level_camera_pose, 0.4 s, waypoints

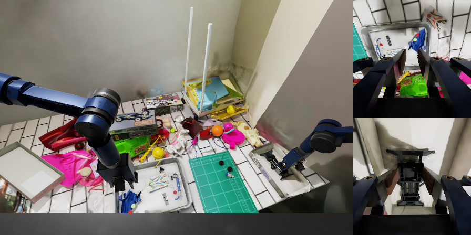R 508 771 345, 0 100 0, -93 0 -37, 43. L -170 598 208, 0 100 0, -98 0 -18, 23. Base. Camera 794, 0 75 66, 100 0 0
R627693336500600500407500463043 L458649302500600500402500482023 B500500500

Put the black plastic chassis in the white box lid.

R627694336500600501407500463057 L458649302500600500402500482022
